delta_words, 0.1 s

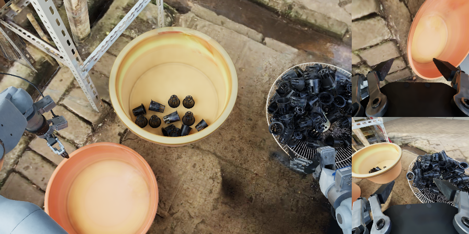R 408 1063 279, -17 59 79, 98 -1 22, 101. L -419 1226 302, 21 95 -24, 62 -32 -72, 101. Camera 1452, 0 94 33, 100 0 0

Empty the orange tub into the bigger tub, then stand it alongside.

L up 8 near 1 tipaway 0 open 1
